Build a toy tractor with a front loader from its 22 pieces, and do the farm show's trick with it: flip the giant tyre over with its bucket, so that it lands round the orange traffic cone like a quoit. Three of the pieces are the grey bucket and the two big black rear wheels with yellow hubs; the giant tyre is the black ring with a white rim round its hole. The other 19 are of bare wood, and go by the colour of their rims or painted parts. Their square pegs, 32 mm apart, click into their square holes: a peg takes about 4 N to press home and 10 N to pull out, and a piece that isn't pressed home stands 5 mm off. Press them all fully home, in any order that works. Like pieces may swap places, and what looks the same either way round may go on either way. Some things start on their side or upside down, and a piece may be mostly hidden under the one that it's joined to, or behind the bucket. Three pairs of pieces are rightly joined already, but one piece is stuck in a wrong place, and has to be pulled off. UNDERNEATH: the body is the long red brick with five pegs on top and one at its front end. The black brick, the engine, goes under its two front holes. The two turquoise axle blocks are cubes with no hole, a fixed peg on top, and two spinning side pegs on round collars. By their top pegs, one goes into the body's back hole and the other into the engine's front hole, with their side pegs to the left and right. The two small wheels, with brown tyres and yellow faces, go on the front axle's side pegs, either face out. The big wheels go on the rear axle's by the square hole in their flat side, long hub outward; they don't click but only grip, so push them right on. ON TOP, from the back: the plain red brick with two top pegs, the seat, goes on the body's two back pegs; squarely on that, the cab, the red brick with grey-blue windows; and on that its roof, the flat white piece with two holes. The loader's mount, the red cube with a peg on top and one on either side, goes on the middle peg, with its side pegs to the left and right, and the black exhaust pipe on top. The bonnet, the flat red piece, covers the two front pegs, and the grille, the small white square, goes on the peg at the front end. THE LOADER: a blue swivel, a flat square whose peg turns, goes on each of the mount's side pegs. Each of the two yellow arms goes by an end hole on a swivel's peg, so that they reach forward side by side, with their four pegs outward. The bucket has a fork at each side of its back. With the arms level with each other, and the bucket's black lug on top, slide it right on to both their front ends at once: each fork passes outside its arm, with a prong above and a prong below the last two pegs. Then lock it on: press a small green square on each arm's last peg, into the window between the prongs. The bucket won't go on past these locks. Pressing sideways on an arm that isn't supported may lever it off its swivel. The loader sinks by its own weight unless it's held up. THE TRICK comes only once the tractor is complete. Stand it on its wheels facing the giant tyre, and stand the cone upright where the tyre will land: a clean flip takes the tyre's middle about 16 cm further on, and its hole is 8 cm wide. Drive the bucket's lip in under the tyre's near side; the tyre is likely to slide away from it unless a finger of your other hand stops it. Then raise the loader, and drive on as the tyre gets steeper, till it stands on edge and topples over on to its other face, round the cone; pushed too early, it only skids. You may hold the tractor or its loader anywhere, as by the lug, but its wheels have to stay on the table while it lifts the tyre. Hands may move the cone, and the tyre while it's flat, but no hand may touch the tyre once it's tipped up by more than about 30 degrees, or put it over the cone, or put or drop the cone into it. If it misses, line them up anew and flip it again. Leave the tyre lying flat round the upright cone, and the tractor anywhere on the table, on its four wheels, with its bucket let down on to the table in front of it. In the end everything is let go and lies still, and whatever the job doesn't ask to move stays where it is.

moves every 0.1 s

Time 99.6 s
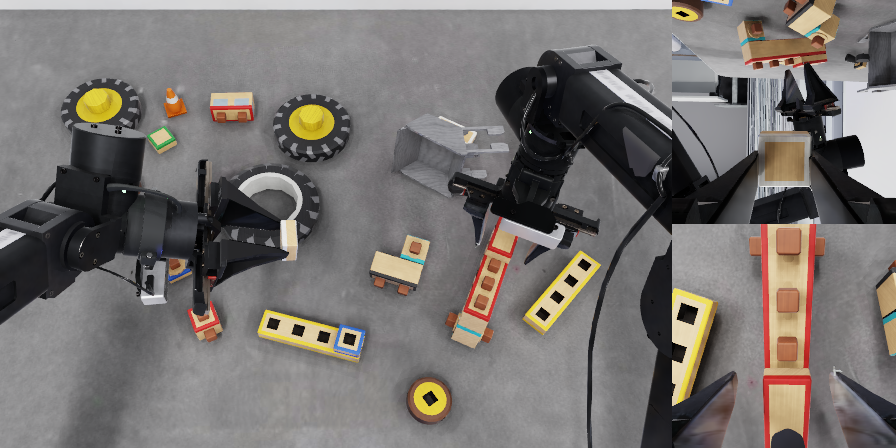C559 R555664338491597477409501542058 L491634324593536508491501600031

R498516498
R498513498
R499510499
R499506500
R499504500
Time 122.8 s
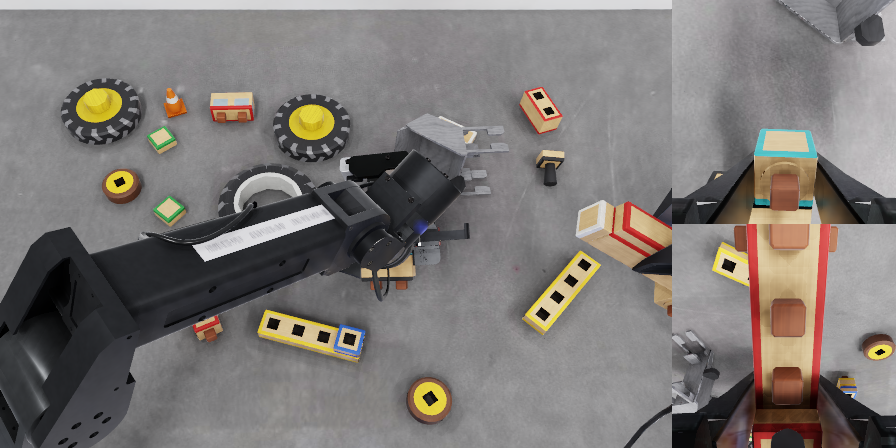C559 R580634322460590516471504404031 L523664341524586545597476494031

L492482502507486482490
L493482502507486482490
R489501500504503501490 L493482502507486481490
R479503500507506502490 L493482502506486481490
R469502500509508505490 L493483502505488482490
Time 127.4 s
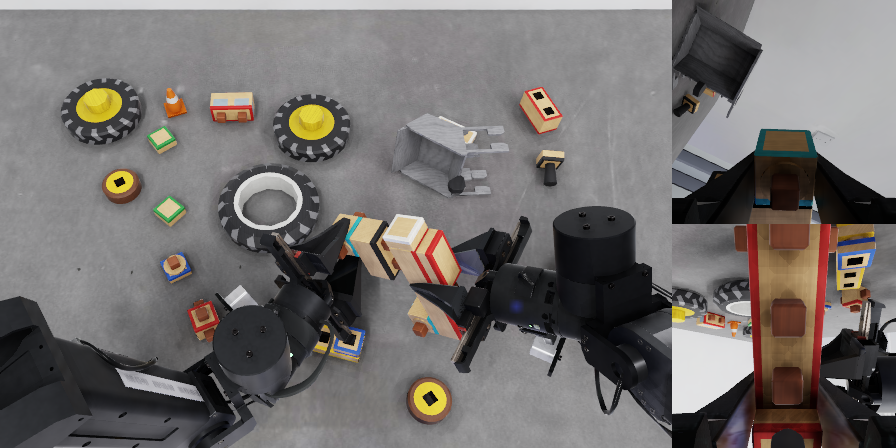C559 R524642320425550543451501413031 L509640332550501587458413526031

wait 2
L502500499498500498490
L504500498497500497490
L504500498
L503498498
L503497498
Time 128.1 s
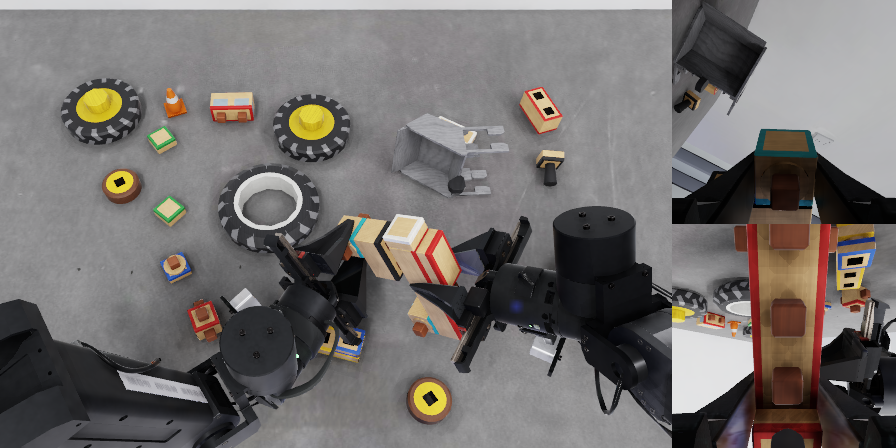C559 R524642320425550543451501413031 L510640331550502587456415528031

L503497498
L502499499
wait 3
L499500500
L498501500
L498501498
L499501496
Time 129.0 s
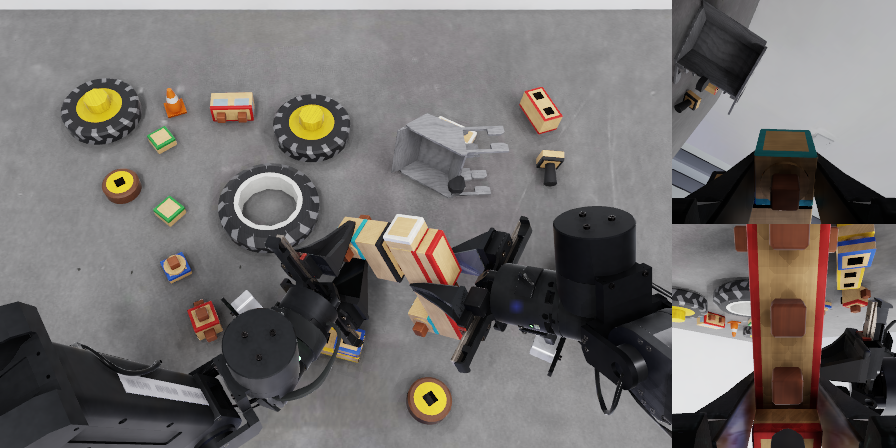C559 R525642320425550543451501413031 L510640331549503587456415528031

L499500497
L500498499
L501497500
L501497500
hold
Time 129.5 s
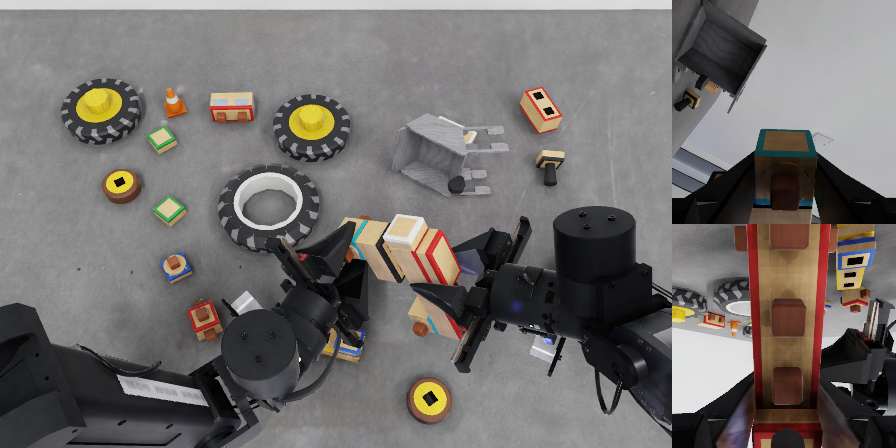C559 R524642320425550543451501413031 L510640331549503587455415528031

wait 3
L499501501
L498501501
L499500502
L500499502
L501501501
L503503501
L502503499
L500502497
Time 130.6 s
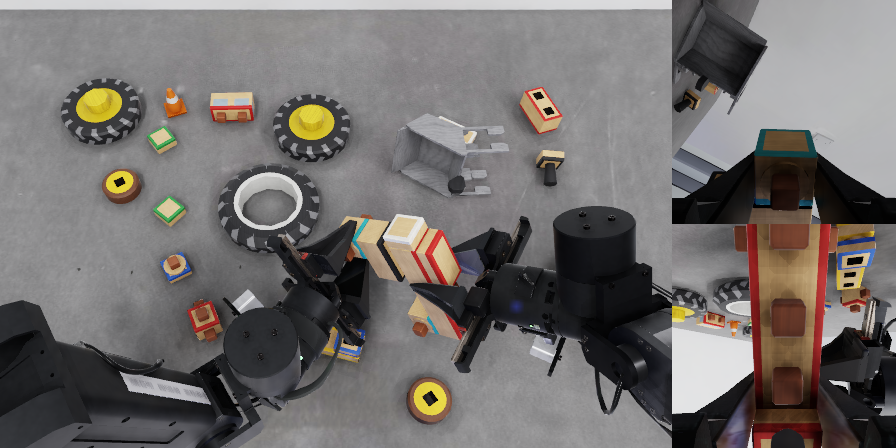C559 R524642320425550543451501413031 L511640331549503587455415528031

L498500497
L498498498
L499498500
L500500500
L502500500
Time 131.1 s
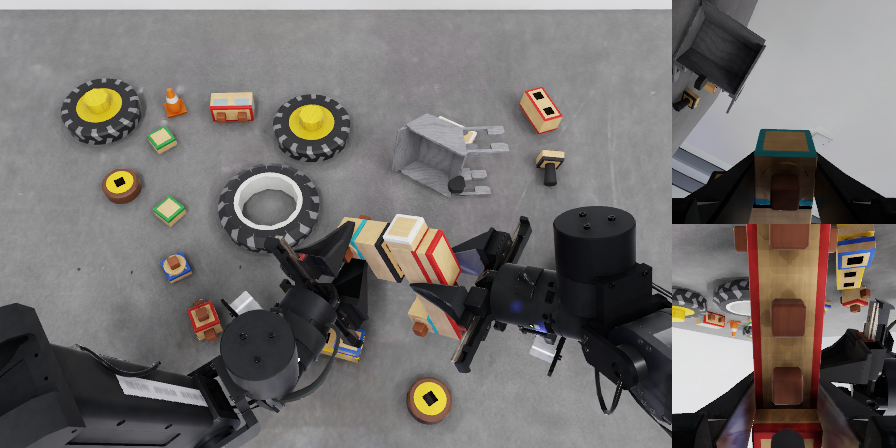C559 R524642320425550543451501413031 L510640331549502587455415527031

L503500500
hold
hold
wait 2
L498502501
L496503502
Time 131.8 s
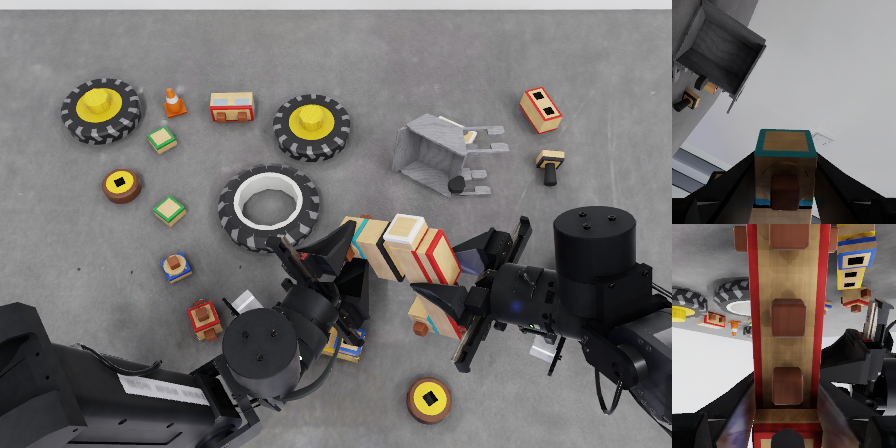C559 R525642320425550543450501413031 L511640331549503587455415528031

L495504502
L496504501
L498503500
hold
L500502500
L500502500
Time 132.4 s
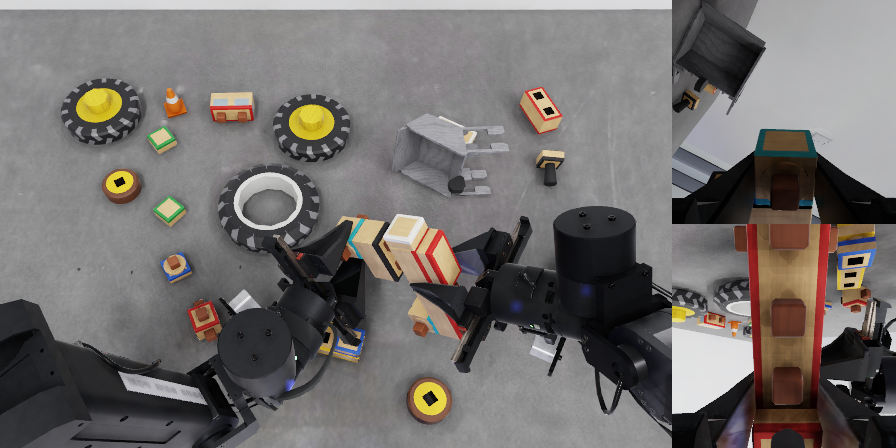C559 R525642320425550543450501413031 L510640331549502587455415527031

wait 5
L501499500
L502498500
L503498499
L504497498
L503497498
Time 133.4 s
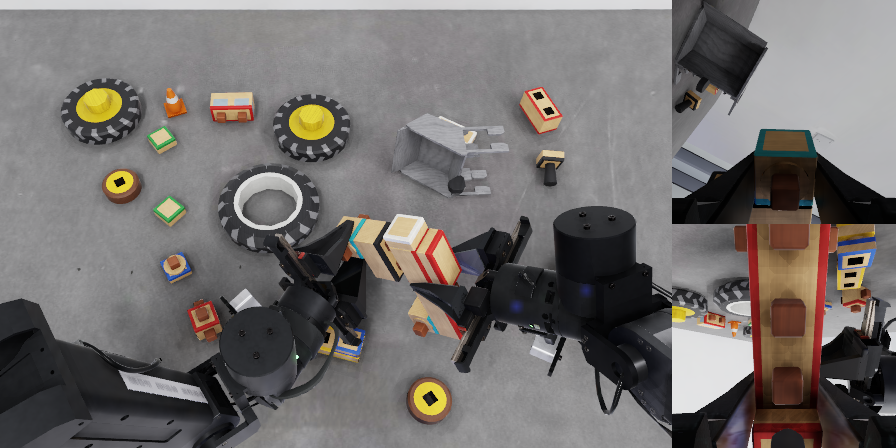C559 R525642320425550543450501413031 L510640332550503587456415528031

L503496499
L502496500
L500497500
L500498500
L500498500
L500498500
L500498500
L500498500
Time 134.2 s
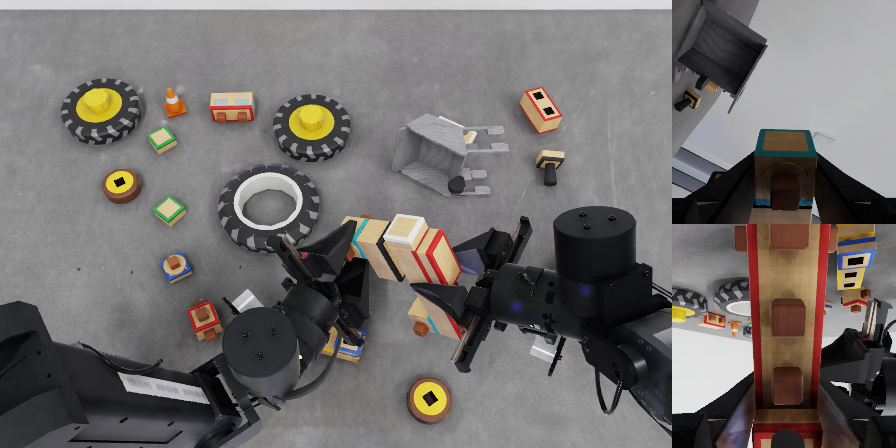C559 R525642320425550543450501413031 L511640331549503587455415528031

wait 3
L499500500
L498501500
L498502499
L499502497
L500501498
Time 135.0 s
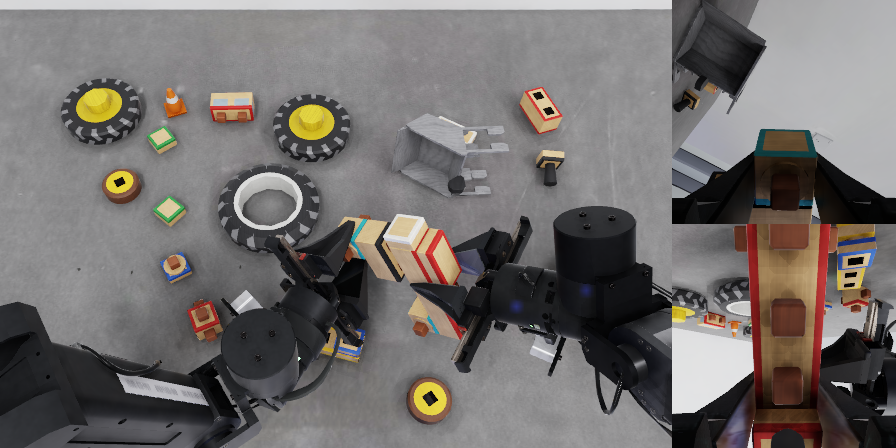C559 R525642320425550543450501413031 L510640331549502587455415528031

hold
L500500500
L501499500
hold
hold
hold
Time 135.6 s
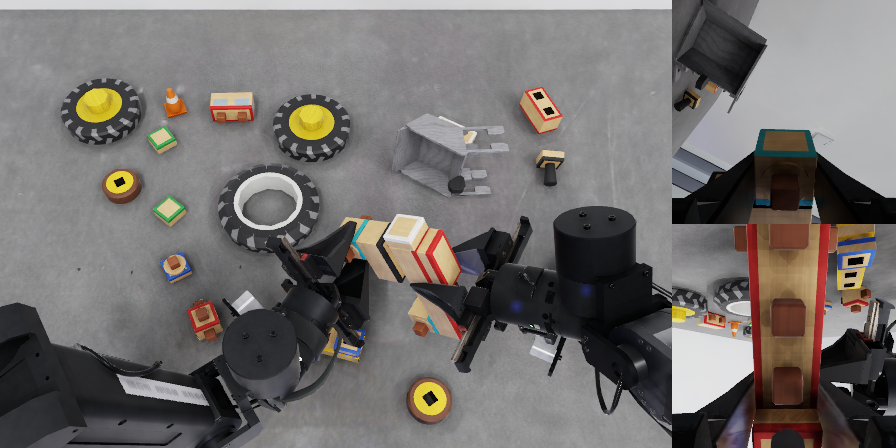C559 R525642320425550543450501413031 L511640331549503587455415528031

hold
L499501501
L498502501
L500502501
L502502501
L501502499
L499502497
L498501498
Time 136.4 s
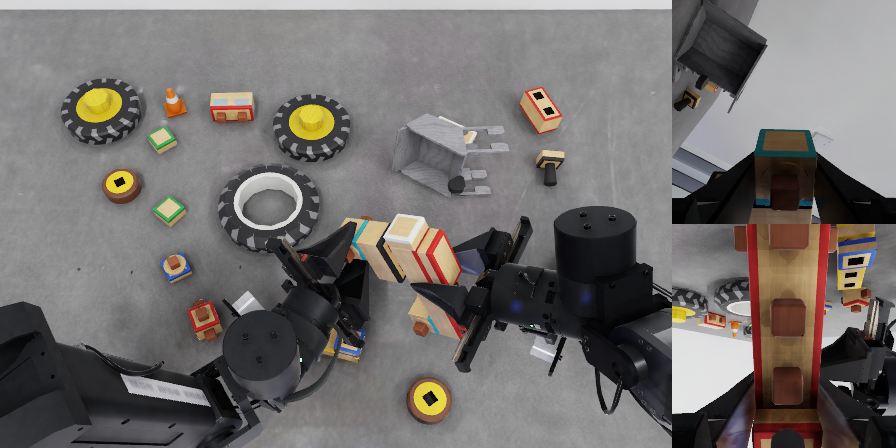C559 R525642320425550543450501413031 L511640331549502587455415528031

L497499499
L499498501
L501500502
L503501501
L503501500
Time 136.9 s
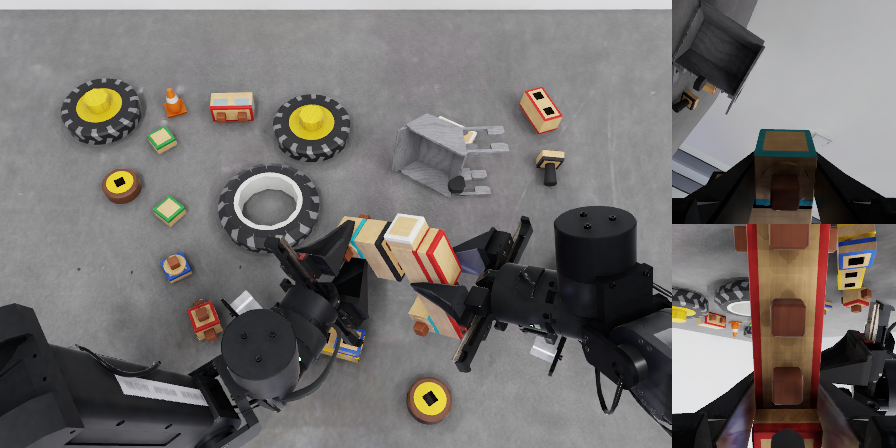C559 R525642320425550543450501413031 L510639331548502587455415527031

L503501498
L504501497
L503501498
hold
L501502500
L501501500
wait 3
L496504502
L491506504
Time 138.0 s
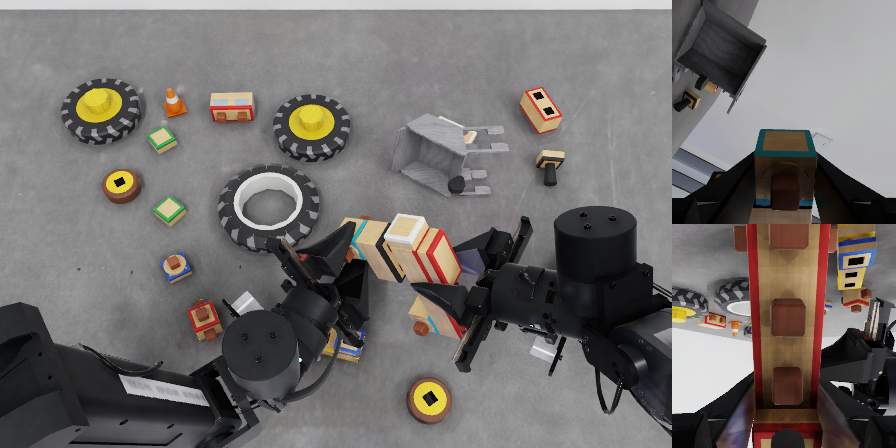C559 R525642320425550543450501413031 L510640331549502587455415528031

L493504503
L492503505
L492503505501499501490
L492504505
L499499500
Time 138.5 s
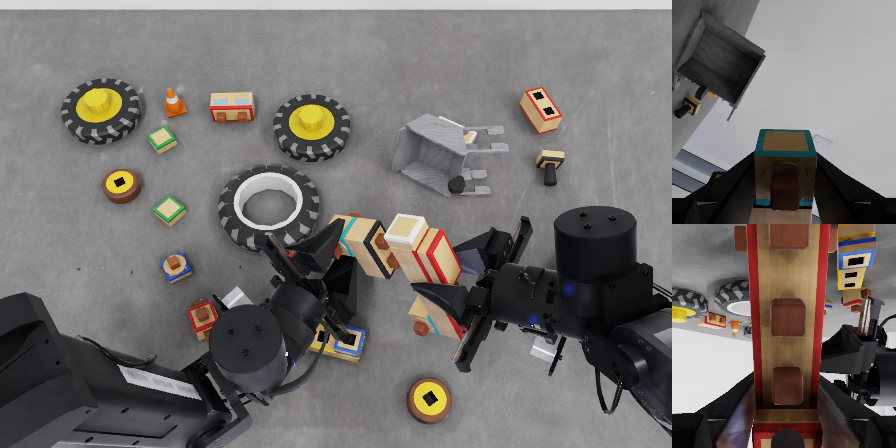C559 R525642320425550543450501413031 L507641333549502587456415527031

L505495496
L504496498
hold
L497501501
L496501502
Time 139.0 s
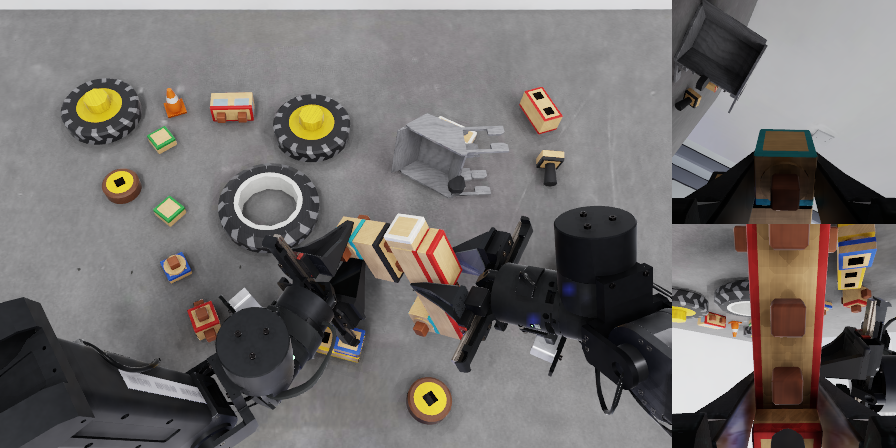C559 R525642320425550543450501413031 L510640331551502586456415528031

L496501502
L497501501
hold
hold
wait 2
L502499499
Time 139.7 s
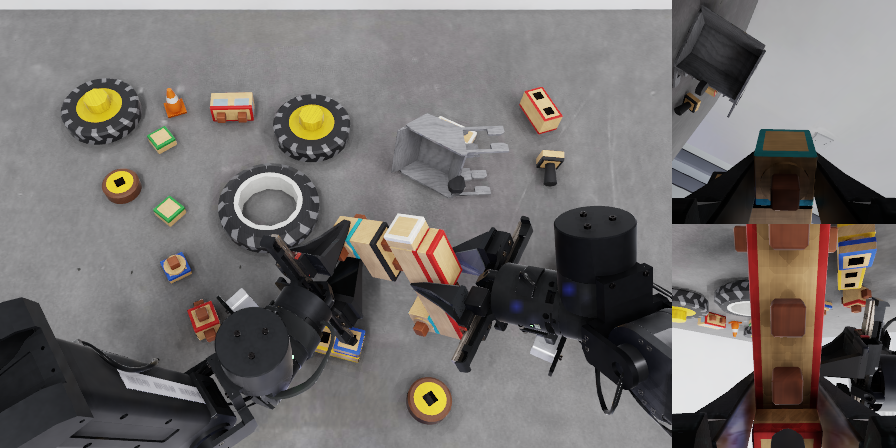C559 R525642320425550543450501413031 L509641332549502587456414527031

L505498499
L506497498
L505497498
L505498498
L505497498
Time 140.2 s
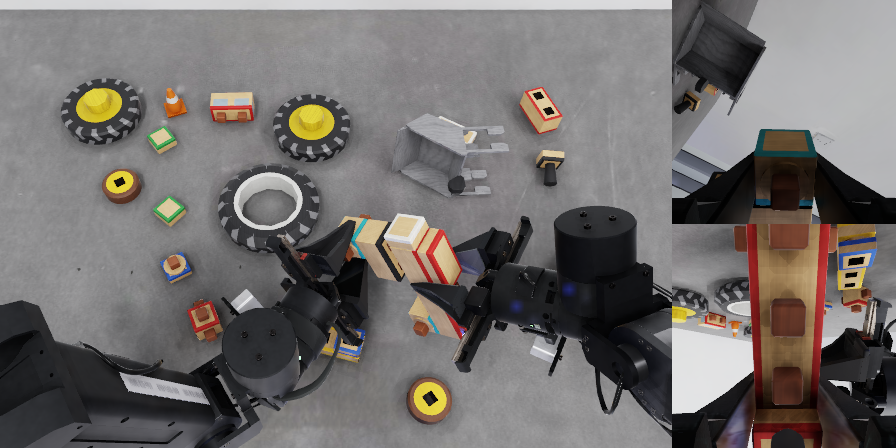C559 R525642320425550543450501413031 L511640331549502587456414527031

L503497499
L502499499
L502499499
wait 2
R499502499499500499490 L506495497501502498490
R499505497498500499490 L511491494501504497490
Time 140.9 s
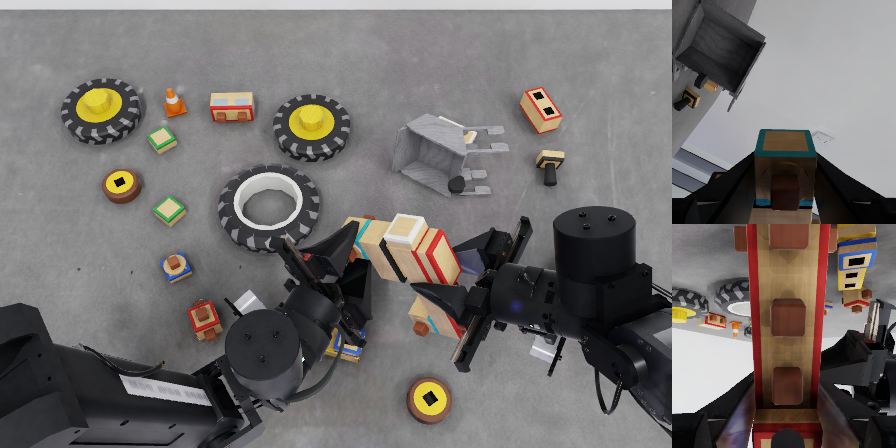C559 R525642320426551544450501413031 L511639331549502587456414527031

R499508496497499498490 L513488492501505496490
R499509495496499498490 L514486492502505496490
R498509495496499498490 L515485491502506495490
R498508495497498499490 L515484491503507494490
R498507494497498499490 L515484491503507494490
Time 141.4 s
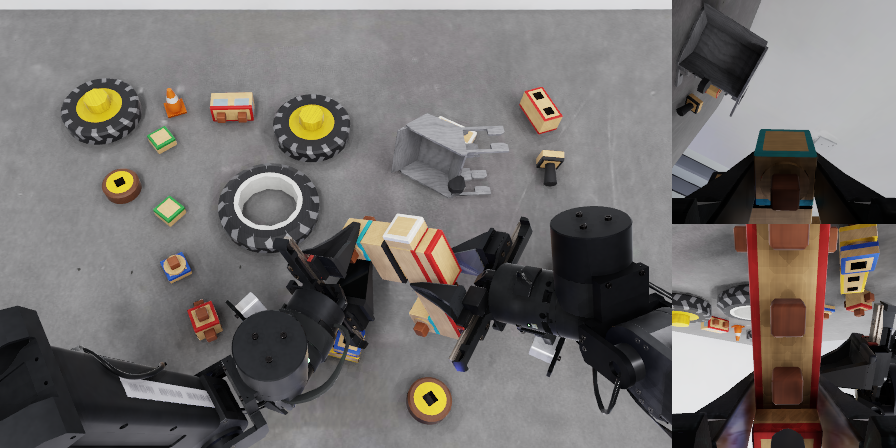C559 R525642321427552544449501414031 L511640331547504588457414527031

R498504495498498500490 L512486493503507495490
R499502496 L510488495502506495490
R499501496499498500490 L509489496502505496490
R499501496 L508491497502505496490
R499499497500499501490 L506493498502504497490
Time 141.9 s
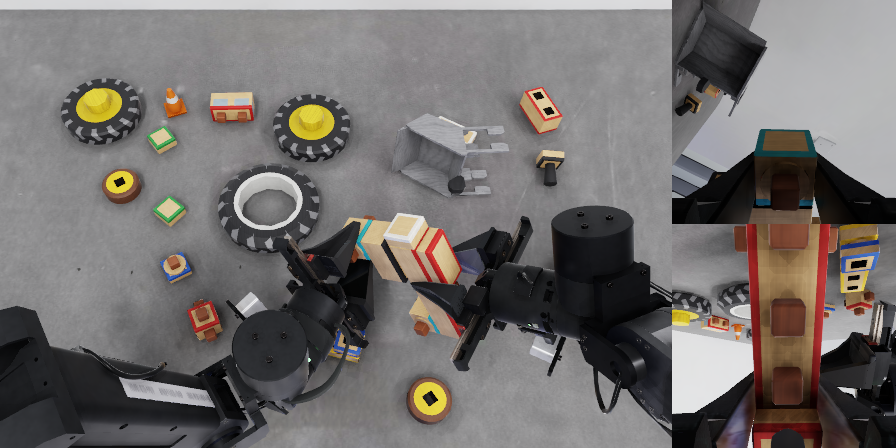C559 R525642321426551544449501414031 L512639331547504588457414527031

R499499498 L504494499501503498490
R499498499 L502497500
R499499498 L502498499
L504497498501503498490
L505497497501503498490
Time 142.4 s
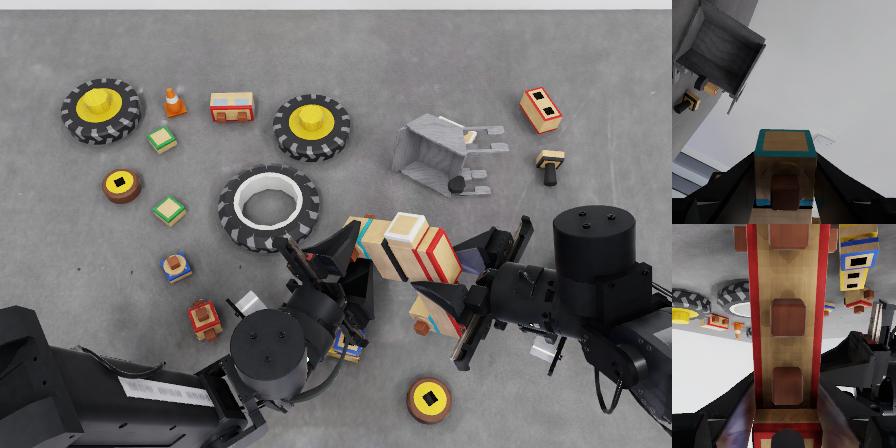C559 R525642321426551544449501414031 L512639331548503588456414527031

L505497497501503498490
L504497498
L504497498
L504498498
L502498499
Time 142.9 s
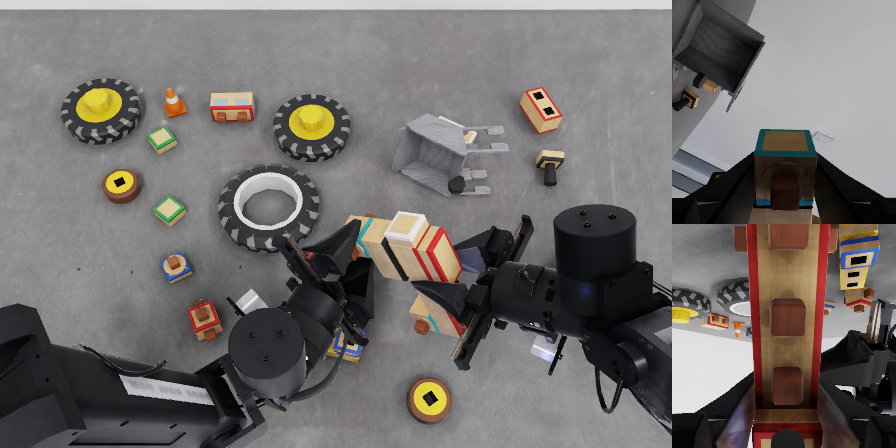C559 R525641321426551544449501414031 L512639331549502587456414527031

L501498499
L501498499
L501498499
L501498499
L501498499
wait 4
L498500502
L496502503
L494503505
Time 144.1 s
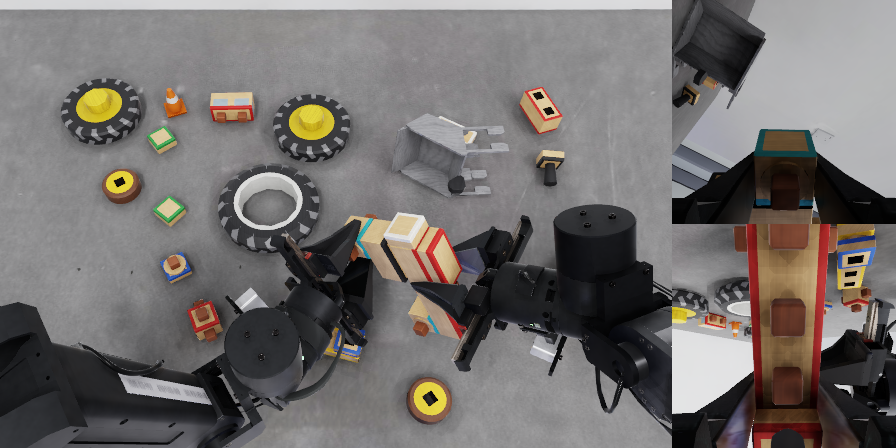C559 R525641320425551543450500413031 L512639331551502586456414527031

L494503505
L497502505
L498501506
L498501505499497501490
L497501504499497501490
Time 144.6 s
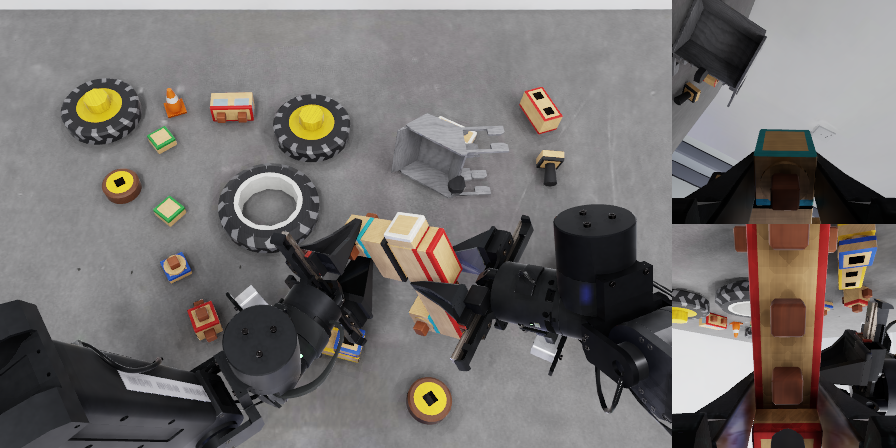C559 R525641320426551544450500414031 L512639331552501586456414528031

L497501503499497501490
L497501503499497501490
L496501504500496501490
L495502504500496500490
L495501504500496500490
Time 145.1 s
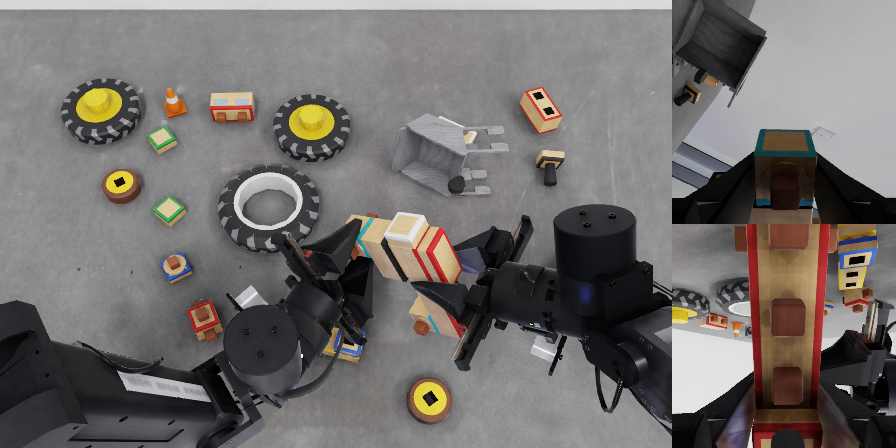C559 R525641320426551544450501414031 L512639331551502586456414528031

L495501505500497500490
L495501505499497500490
L497501503
L498501502
L498501502
L498501502
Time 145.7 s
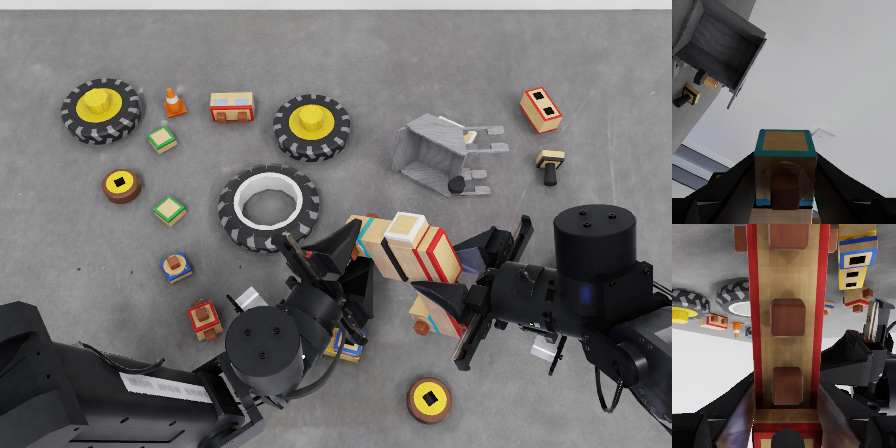C559 R525641320426551544449501414031 L512639331550502586456415528031

L499501501
L499501501
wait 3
R499504498499500499490 L504496497501501499490
R499507496497500498490 L510492494501503498490
R499510495496499498490 L514488491501504497490
R498512493495499498490 L515484490502505496490
R497511493496498498490 L514483490503506495490
R498509494496498498490 L514483491504507494490
